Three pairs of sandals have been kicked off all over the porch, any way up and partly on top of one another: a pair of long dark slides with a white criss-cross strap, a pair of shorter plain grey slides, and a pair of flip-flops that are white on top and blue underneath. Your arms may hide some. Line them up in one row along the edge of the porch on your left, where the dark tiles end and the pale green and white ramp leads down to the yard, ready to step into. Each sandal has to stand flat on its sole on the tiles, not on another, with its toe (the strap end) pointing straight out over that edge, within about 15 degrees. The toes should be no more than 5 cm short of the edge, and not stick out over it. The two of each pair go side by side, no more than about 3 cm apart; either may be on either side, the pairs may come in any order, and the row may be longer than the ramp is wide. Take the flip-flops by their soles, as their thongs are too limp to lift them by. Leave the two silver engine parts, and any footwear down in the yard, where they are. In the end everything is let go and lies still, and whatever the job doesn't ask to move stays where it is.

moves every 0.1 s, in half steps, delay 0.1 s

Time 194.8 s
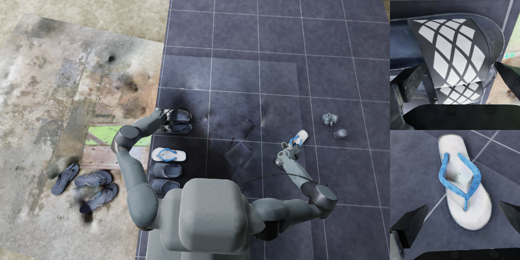C572 R675865332551578536559499419101e640740242 L447870379497598520400496507098e421730309

R529516500498484498500
R536524501498478498500
R543536507498480498500
R546544516498482498500
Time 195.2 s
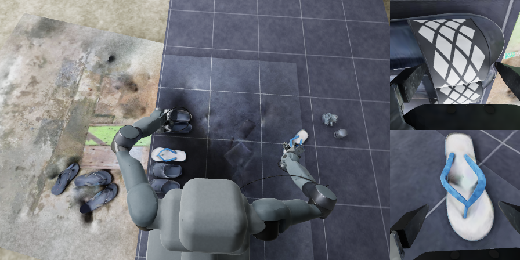C572 R679869335544578543570500428101e639741243 L447870379497598520400496507098e421730309

R543548519498490498500
R545548519
R537542520
R534536515
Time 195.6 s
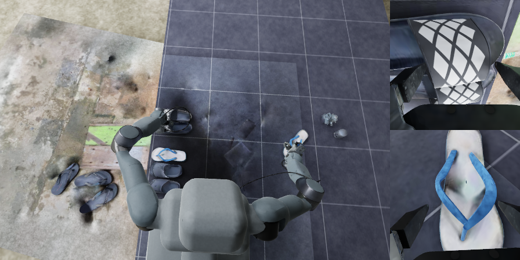C572 R685879340541579546575500434101e632750250 L447870379497598520400496507098e421730309

R531522506
R524514503
R511512496498500500460
R503506495498500500460
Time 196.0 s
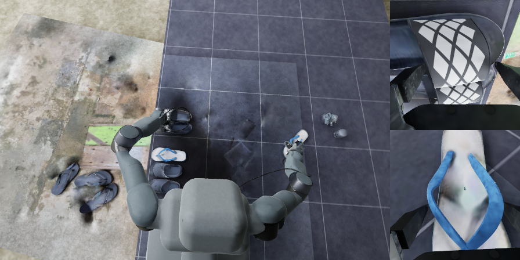C572 R689883342542578546574499433097e624756258 L447870379497598520400496507098e421730309

R504498499500500498460
R500500498500498500460
R500500498500498500460
R502500498498500500460
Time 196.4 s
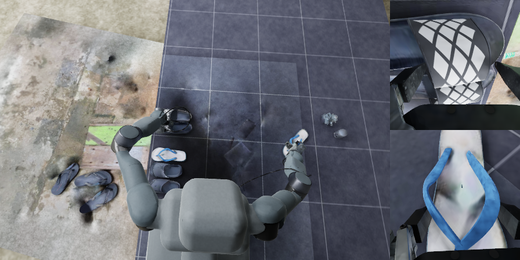C572 R689883342542578546575499433084e624756258 L447870379497598520400496507098e421730309

hold
hold
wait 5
R498490500 L500492498
R498482500 L501482496
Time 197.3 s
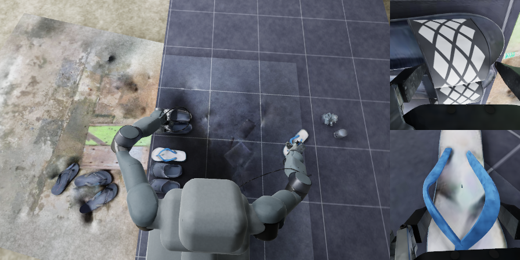C572 R690883342542579545574499433084e625755258 L447870379497598520400496507098e420729309

R493462503502496498490 L499458494
R485448505502494498490 L496442491
R454442507502484498490 L493420482502496490500
R426442511505474497490 L490408471501492484500
